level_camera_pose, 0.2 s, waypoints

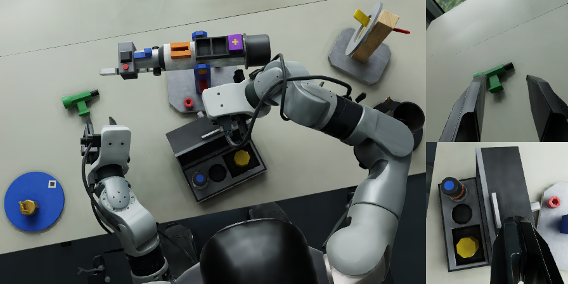R 8 823 208, -59 79 -16, -27 0 96, 0. L -206 851 216, -26 33 91, 89 44 10, 34. Camera 933, 0 98 20, 100 0 0
R502706302441579484473500596000 L448713304474533591589544510034

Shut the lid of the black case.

R502706302441579484474500596000 L447714304472532590591538515035
